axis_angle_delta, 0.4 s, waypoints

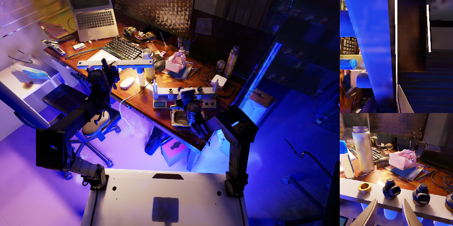R 435 -69 114, 96 27 -7, 27 -96 1, 35. L 460 249 285, 99 -10 -1, 1 1 100, 17. Camera -177 -36 839, 56 3 -83, 5 -100 -1

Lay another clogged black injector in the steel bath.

right position: 3.9 1.0 -0.5; rotation: 0.30 -0.42 -0.86 1.4; gripper: 4.1
left position: 0.0 0.0 0.0; gripper: 0.0
